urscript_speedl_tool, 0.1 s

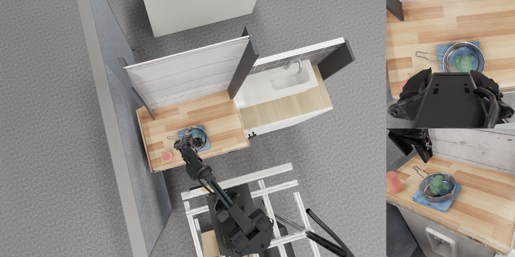R -16 859 90, -5 95 32, 99 0 16, 54. Camera 988, 0 99 16, 100 0 0

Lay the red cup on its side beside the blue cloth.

speedl(in_tool([-0.081, -0.144, -0.022, -0.06, 0.33, -0.01]), a=5)
rq_move(3)
